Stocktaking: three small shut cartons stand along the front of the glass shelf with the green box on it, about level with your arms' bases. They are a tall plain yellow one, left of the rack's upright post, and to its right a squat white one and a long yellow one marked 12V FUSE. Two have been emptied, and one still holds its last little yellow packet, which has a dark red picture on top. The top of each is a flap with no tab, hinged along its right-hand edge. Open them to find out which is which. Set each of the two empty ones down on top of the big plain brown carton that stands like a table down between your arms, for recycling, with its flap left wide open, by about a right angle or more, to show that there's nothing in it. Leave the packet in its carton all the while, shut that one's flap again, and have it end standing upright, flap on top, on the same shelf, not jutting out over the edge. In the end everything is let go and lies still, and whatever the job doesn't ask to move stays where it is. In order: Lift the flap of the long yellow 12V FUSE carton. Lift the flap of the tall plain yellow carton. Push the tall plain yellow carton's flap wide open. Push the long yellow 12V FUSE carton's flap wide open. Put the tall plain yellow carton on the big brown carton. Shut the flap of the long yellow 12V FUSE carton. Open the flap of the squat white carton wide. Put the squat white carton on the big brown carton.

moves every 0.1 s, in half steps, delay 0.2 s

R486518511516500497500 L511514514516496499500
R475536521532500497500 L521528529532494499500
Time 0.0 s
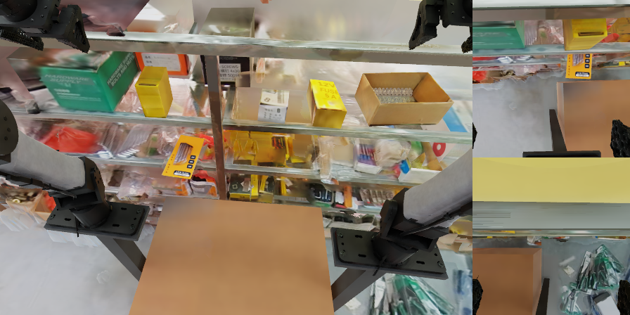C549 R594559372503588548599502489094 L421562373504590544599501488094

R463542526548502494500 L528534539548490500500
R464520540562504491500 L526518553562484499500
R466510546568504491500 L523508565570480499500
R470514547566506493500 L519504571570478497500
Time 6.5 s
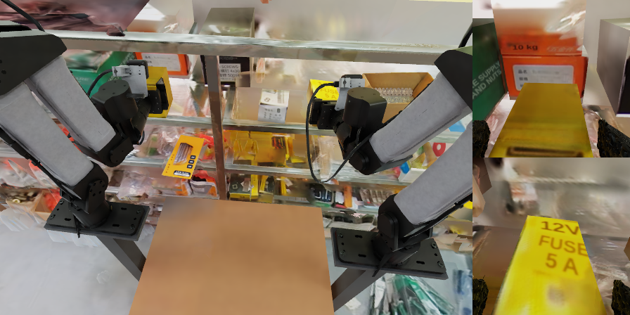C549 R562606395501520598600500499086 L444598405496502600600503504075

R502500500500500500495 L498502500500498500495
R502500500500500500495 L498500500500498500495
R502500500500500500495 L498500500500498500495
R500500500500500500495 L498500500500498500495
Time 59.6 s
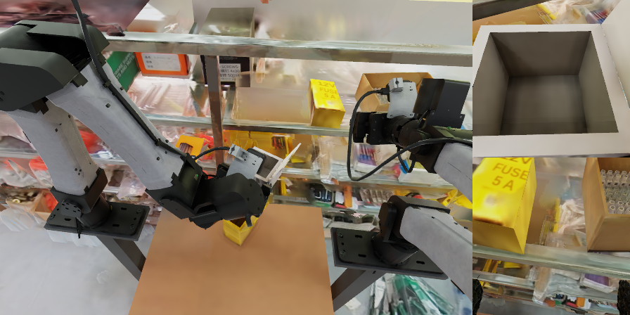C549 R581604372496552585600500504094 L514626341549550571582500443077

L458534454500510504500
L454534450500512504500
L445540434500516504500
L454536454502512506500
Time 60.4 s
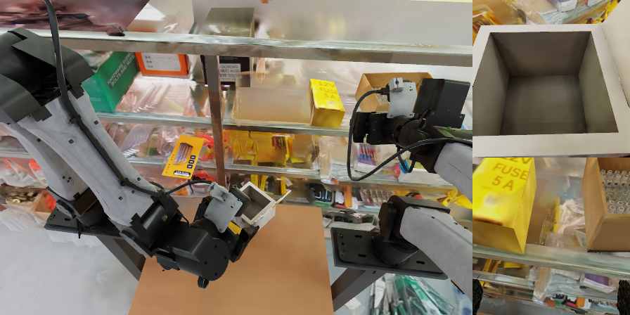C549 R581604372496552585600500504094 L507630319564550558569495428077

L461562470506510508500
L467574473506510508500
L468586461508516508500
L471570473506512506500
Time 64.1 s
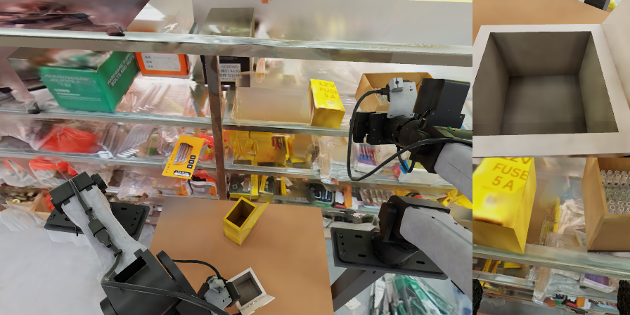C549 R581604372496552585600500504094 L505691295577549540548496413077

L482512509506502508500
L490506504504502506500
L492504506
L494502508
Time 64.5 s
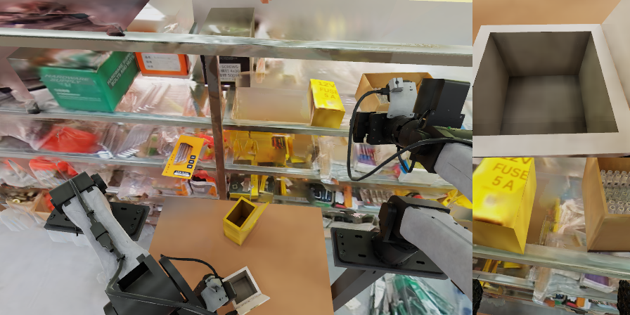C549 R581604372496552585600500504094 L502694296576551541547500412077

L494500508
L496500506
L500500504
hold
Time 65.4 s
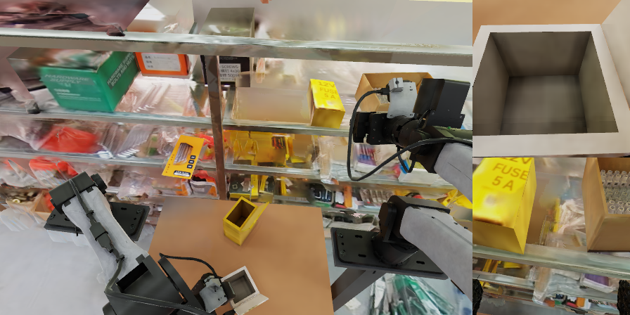C549 R581604372496552585600500504094 L501695297575552541547503412079

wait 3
L490496498498498500500
L476492499500496500500
L464492496500494500500
L458490490502494500500
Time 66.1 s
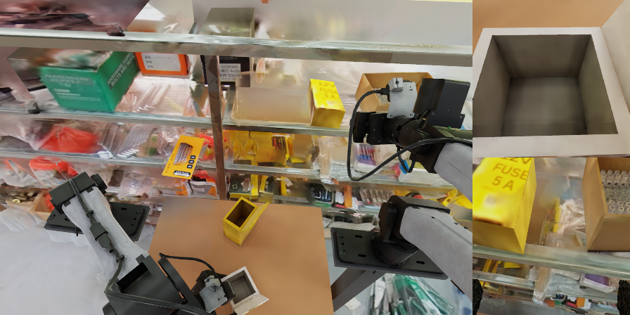C549 R581604372496552585600500504094 L500695297575552541547503412093

L455486488502492498500
L454480490502490498500
L447456488504490498500
L443436485506492498500
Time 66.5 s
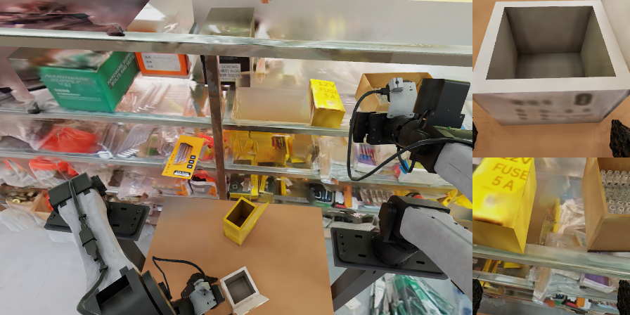C549 R581604372496552585600500504094 L494695295574553541546504411093

L455408488506494498500
L468396497506496498500
L480390505506494498500
L488390501504496496500
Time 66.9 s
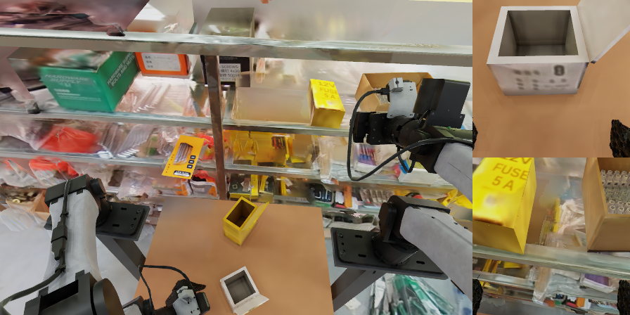C549 R581604372496552585600500504094 L486687289575554539545502411093

L492422500504498496500
L492454506508498498500
L493482516510498500500
L493488518510498500500
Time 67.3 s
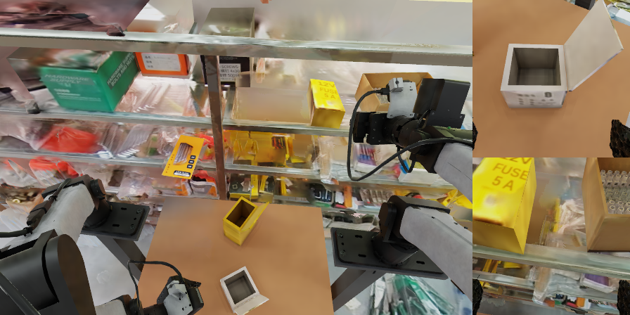C549 R581604372496552585600500504094 L486673286576553538546498411093

L497488512508498500500
L497488512508498500500
L496488508506498500500
L498490504
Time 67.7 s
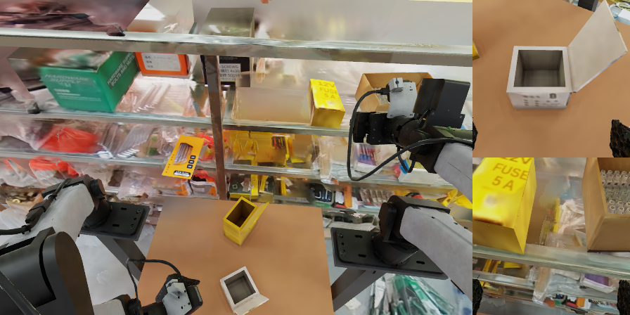C549 R581604372496552585600500504094 L485672288575553540547500412093

L500492500
L502494498
L502498498
hold
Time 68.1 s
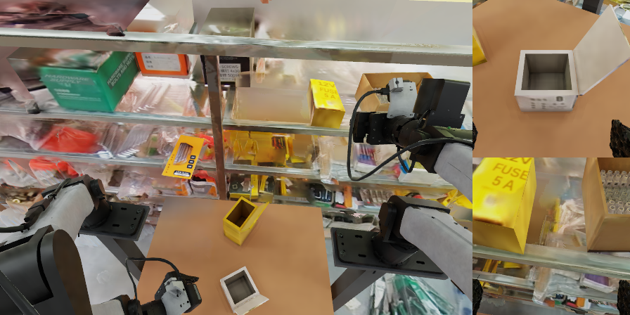C549 R581604372496552585600500504094 L484671289575552541547502412093

hold
hold
hold
hold
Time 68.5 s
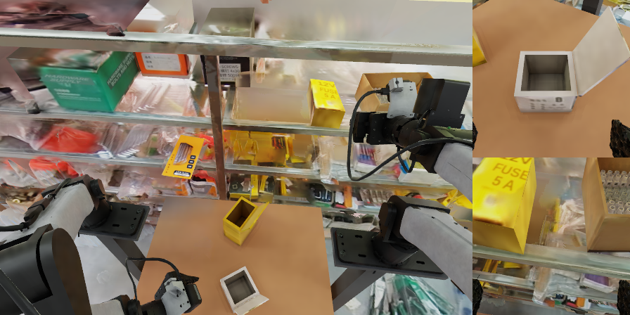C549 R581604372496552585600500504094 L485671289575552541547502412093

hold
hold
hold
hold
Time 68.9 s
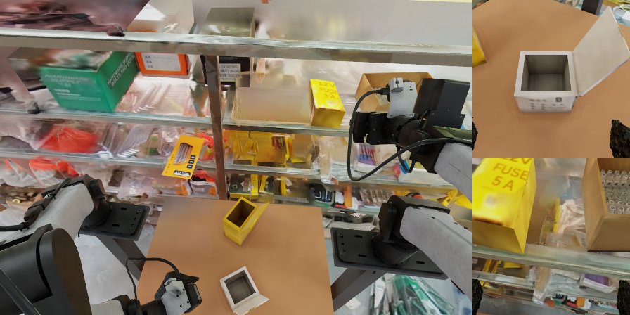C549 R581604372496552585600500504094 L485671289575552541547502412093

hold
hold
hold
hold
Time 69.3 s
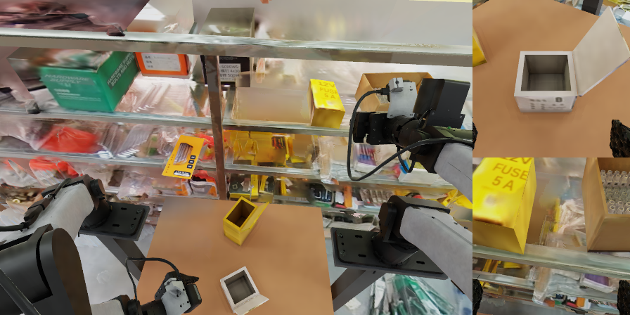C549 R581604372496552585600500504094 L485671289575552541547502412093

done
